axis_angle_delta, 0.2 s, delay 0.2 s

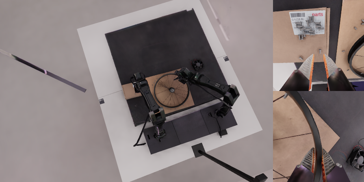R 412 -66 105, 40 1 -92, 60 -75 26, 14. L 412 313 128, 5 0 -100, -15 -99 -1, 19. Camera 196 416 1303, 18 -6 -98, -33 -94 0

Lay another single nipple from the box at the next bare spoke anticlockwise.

right position: 0.1 0.2 0.1; rotation: 0.89 0.04 0.45 0.4; gripper: 0.9
left position: -0.2 -0.3 -2.4; rotation: -0.02 1.00 0.10 3.5; gripper: 2.0
